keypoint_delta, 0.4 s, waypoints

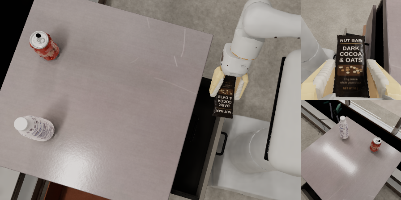R 228 1054 200, -15 74 -66, -99 -9 12, 57. Camera 1067, 0 99 17, 100 0 0

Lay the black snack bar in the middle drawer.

R528666527458498498484495514
